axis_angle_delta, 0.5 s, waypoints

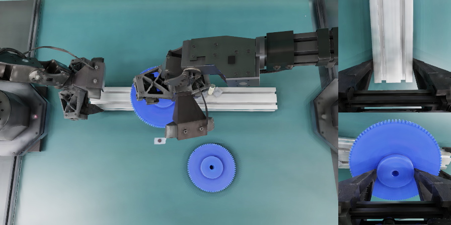R 37 32 113, 3 28 -96, -21 94 27, 60. L 58 212 24, -1 -39 -92, -100 2 1, 60. Camera -140 -4 682, 23 4 -97, 0 -100 -4

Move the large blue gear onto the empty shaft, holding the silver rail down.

right position: 0.0 0.0 -1.1; rotation: 0.97 -0.07 -0.23 0.1; gripper: 1.8
left position: 0.0 0.0 0.0; rotation: -0.18 0.20 -0.96 0.1; gripper: 2.0
